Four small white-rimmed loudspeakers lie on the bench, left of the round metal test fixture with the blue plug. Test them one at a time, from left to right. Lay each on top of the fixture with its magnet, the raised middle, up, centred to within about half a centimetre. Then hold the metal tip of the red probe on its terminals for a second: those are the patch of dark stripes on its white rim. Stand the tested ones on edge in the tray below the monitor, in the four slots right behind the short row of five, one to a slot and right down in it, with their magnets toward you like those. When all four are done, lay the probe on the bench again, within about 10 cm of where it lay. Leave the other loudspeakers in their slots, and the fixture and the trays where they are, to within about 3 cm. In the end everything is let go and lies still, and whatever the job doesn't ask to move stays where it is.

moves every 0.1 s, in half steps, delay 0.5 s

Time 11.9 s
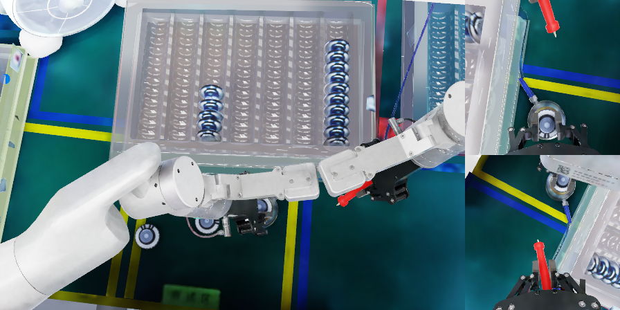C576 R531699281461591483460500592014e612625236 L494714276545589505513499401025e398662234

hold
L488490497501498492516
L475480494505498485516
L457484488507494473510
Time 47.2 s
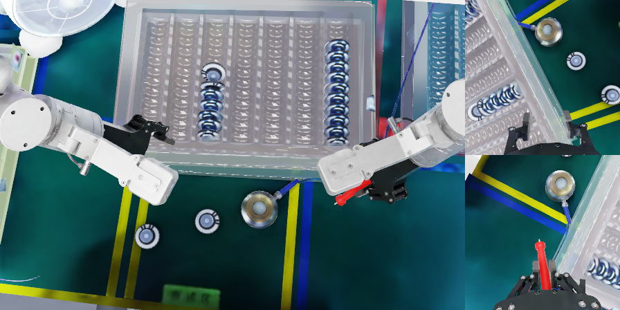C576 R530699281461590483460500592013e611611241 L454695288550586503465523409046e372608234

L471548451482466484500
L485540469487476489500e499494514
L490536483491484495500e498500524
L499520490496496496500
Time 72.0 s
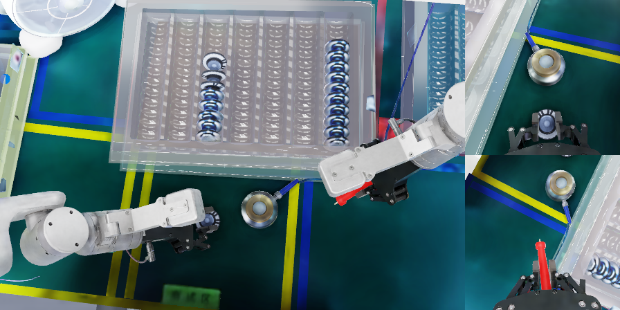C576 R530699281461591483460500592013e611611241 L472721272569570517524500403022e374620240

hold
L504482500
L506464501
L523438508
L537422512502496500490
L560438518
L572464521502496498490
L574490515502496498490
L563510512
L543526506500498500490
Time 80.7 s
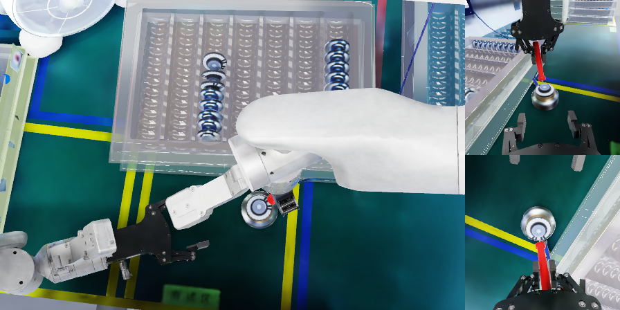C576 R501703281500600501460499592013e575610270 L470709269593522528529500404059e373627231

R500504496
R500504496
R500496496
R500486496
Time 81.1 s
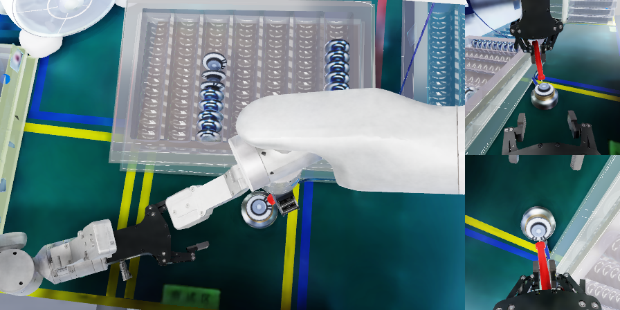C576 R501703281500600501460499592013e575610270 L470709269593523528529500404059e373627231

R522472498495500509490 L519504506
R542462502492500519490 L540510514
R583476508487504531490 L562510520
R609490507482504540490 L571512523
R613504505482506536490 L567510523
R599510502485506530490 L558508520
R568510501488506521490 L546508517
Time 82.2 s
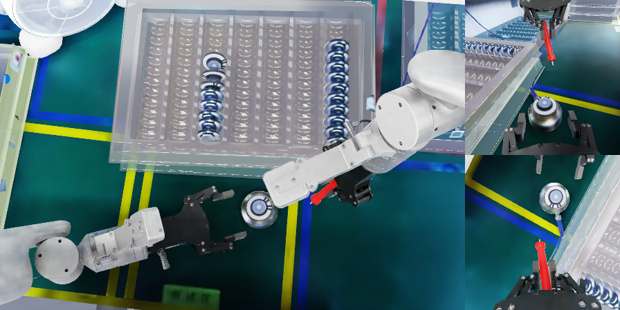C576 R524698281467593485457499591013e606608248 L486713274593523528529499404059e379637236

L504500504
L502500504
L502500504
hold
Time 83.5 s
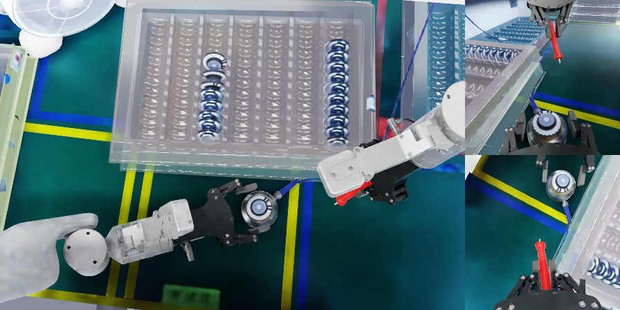C576 R530699281461591483460500591013e611610241 L492715276593523528529500404059e382642239

L498500498500500500462
L498502498500500500462
L500502498500500500462
hold
hold
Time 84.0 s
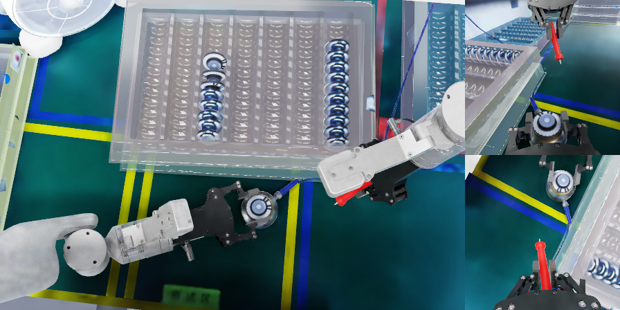C576 R530699281461591483460500591013e611610241 L492715276593522529530500405039e382642239

hold
hold
L500480500504506504490
L498458500507510509490
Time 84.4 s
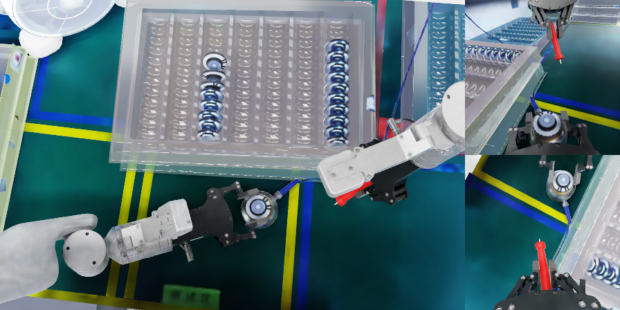C576 R530699281461591483460500591013e611610241 L492715276593522529530500405039e381641239

L494430517516522520490
L493414529525532530490
L488420556534538535490
L486438564536542539490
L486454576538542538490
L486466580536542539490
L486478584536542539490
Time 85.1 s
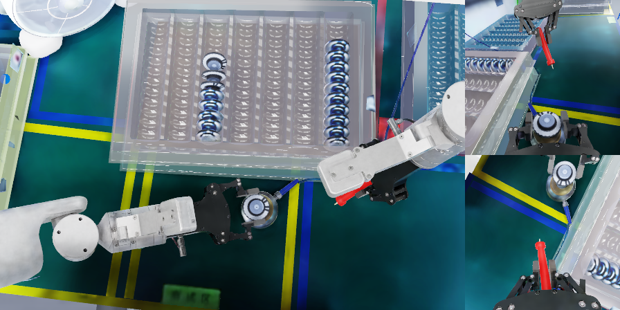C576 R530699281461591483460500591013e611610241 L491704277592535516513512402039e378632240

L486482584536544539490
L486488582534542539490
L488488582534542539490
L488494580534544541490
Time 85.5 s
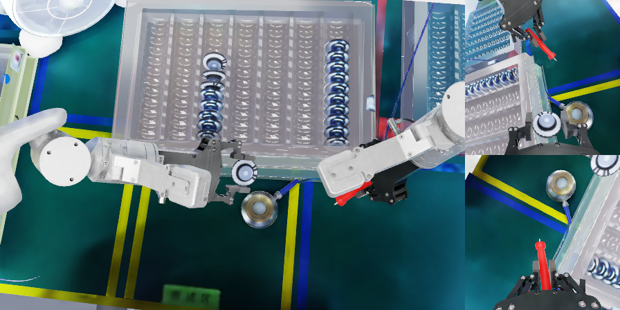C576 R530699281461591483460500591013e611610241 L487696290580560499473534410039e378624247

L488496578534544541490
L486500576532544539490
L486502578532544541490
L486506576532542541490
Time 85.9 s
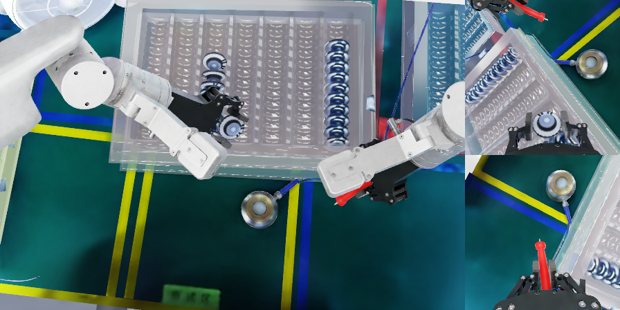C576 R530699281461591483460500591013e611610241 L482695306556582494436540434039e387622260

L487506572530542539490e561460542
L486506560526534534490e552460533
L487502554523530528490
L491504535514522519490
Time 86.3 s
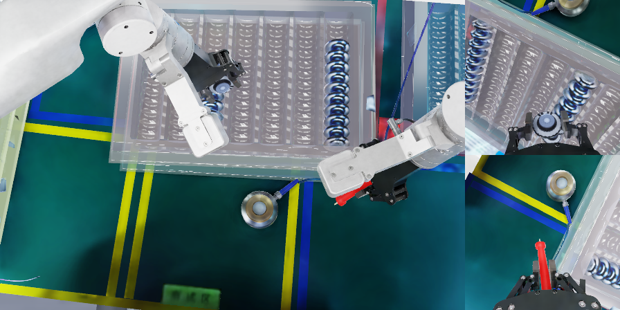C576 R530699281461591483460500591013e611610241 L478696323527596503409527469039e399618273

L496504522509514513490
L497500512505506508490
Le506486503
Le502486502
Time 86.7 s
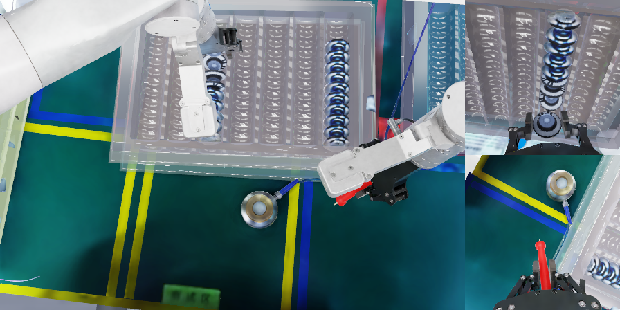C576 R530699281461591483460500591013e611610241 L475697337505598519400506499039e409613280

hold
hold
hold
L502514500
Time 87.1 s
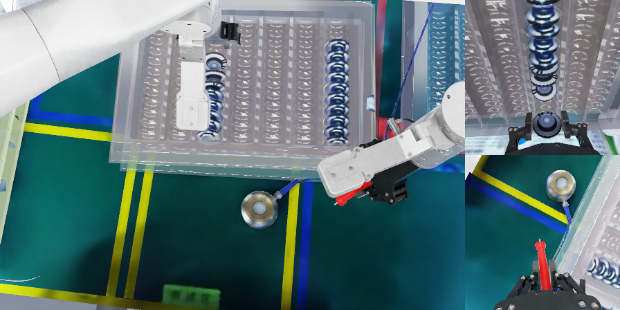C576 R530699281461591483460500591013e611610241 L475698339501598522400500504039e413612281

L502528502
L500534500
L498532498
L497522488
L498514480
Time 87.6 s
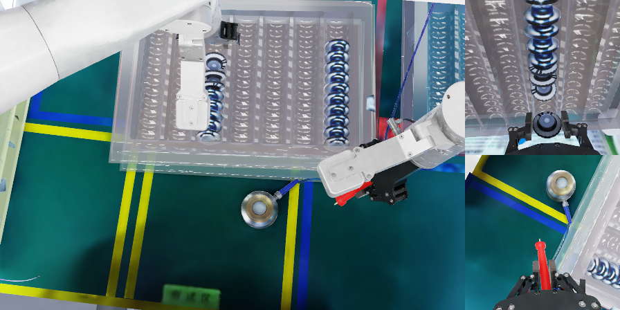C576 R530699281461591483460500591013e611610241 L475698340501597523400500505039e413611282

L496504476
L493502473e487484495
L495502490e498484500
L497500512
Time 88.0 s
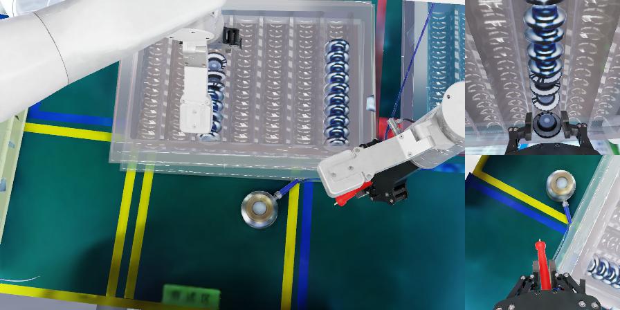C576 R530699281461591483460500591013e611610241 L475704339501597522400500505039e414613282

L499506512
L501510506
L498512500
L498512500
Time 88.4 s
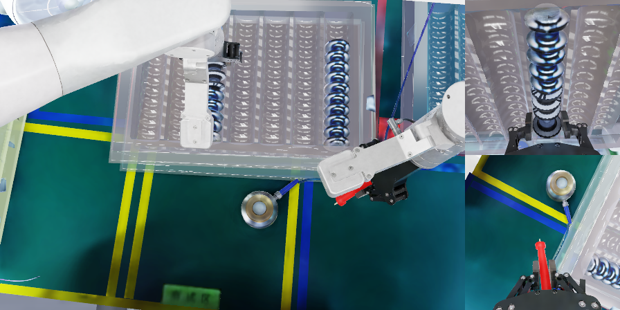C576 R530699281461591483460500591013e611610241 L475705335501598522400500504039e413613281

L500508500
L500504498
hold
hold
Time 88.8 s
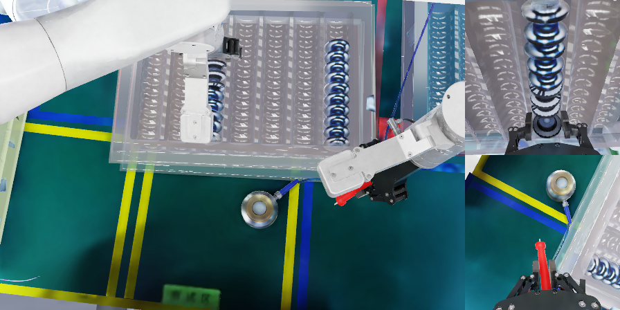C576 R530699281461591483460500591013e611610241 L475706337501597522400500504039e414612282

hold
L498502498500500500514
L498502498500500500512
L498500500500500500510
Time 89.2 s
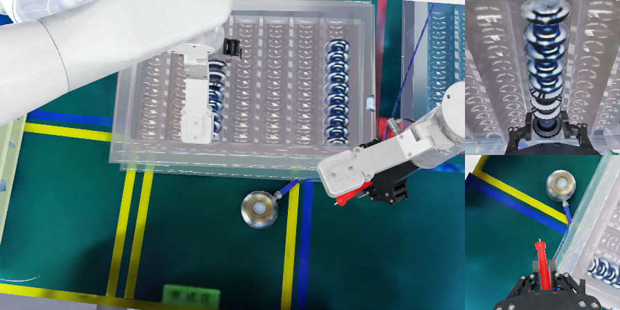C576 R530699281461591483460500591013e611610241 L475707337501597522400500505039e414613282

hold
hold
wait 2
L500486500
L500472500
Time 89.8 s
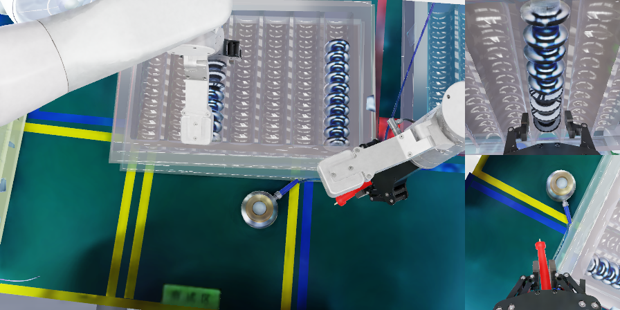C576 R530699281461591483460500591013e611610241 L475707337501597522400500505050e414613282

R500506496497504510490 L502470502
R501512490494506519490 L502476502
R508522479489512531490 L502486500
R507528473486516544490 L502494502
R515538468483520548490
R515542466481520550490
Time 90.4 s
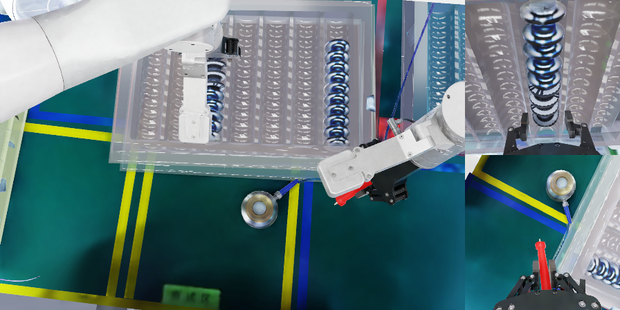C576 R530699280458589483460499592013e612611240 L474703337501598522400500505050e413611282

R515544468483518546490 Le504486502
R513546471484516542490 Le504486502
R508550477486512536490
R504558478487510527490
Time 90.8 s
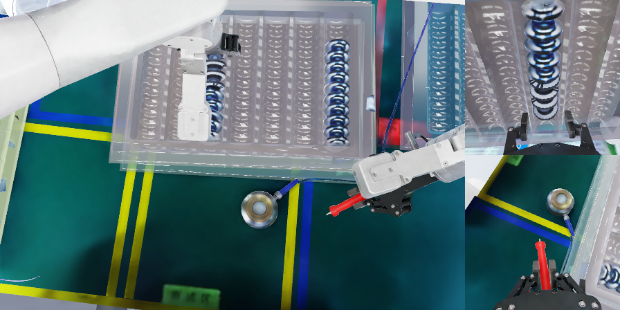C576 R530703276432571481469496595013e615616233 L474702337501597522400500505050e413610282

R500556484492506519490e475560507
R501554486495502511490e474554505
R496536496496502504490
R496524496
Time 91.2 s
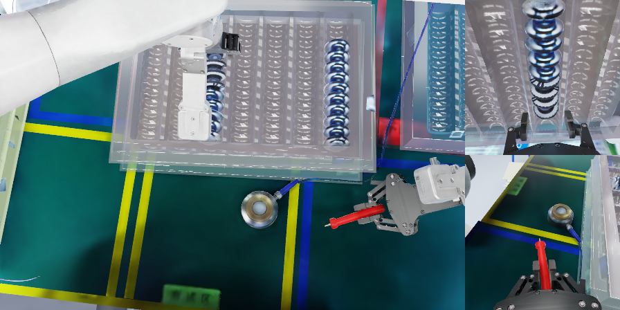C576 R532710272412545484481498598013e615625229 L475702337501597522400500505050e413609282

R498508502
R498502502
hold
hold
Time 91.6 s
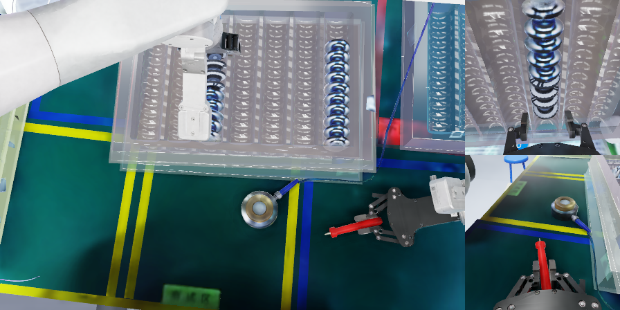C576 R533720269407534485485501599013e610635231 L475702337501597522400500505050e414609282

R498500502500500502523 L499482492506500499520
R498500502500500502523 L498464484510500499520
R500482500502500500540 L496466478514500499513
R502462500502500500532 L498474476516500498500
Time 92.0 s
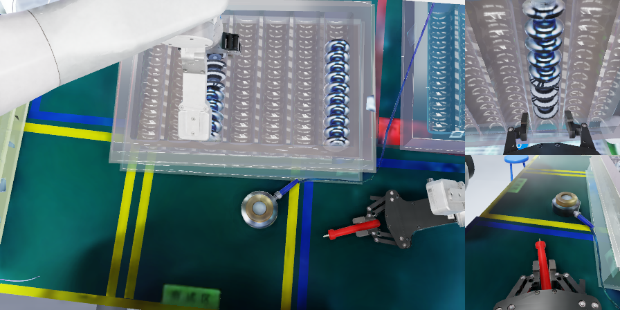C576 R532722269407533485485501599013e609637232 L475702337501597522400500505050e413608282

R519432508500500500520 L498488482508500501500
R531414511500500500506 L497496494e500484500
R540418514 Le504484502
R539428512
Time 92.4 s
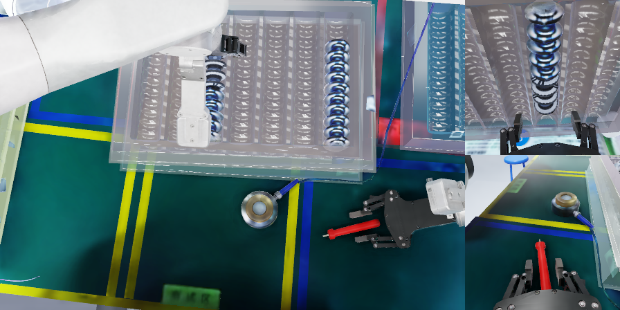C576 R532721268407533485484501599043e610635231 L475697334502596529400500504070e410606281

R531448511
R523464510
R513482505
R504492504
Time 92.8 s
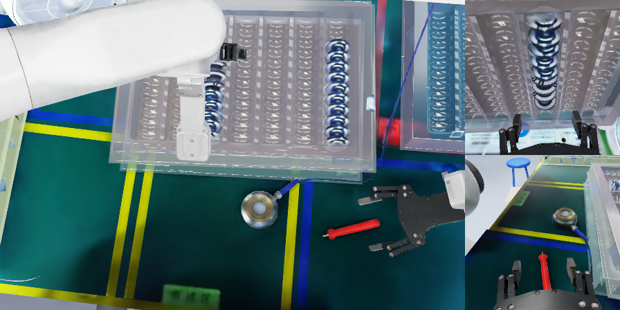C576 R536708269407533484484502599063e614629227 L474695332501595532400500504070e408605279

R500496502
hold
hold
hold
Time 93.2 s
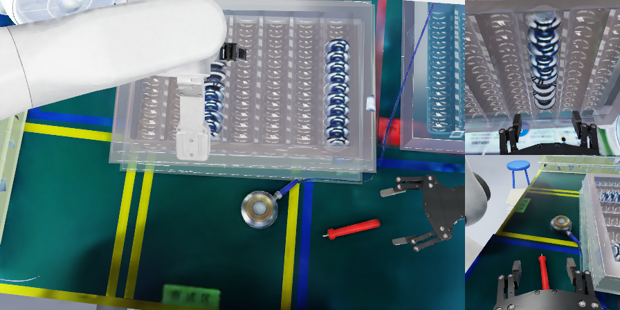C576 R541699270407533485484501599063e617623223 L474695332501595532400500504070e408604280

hold
hold
hold
hold
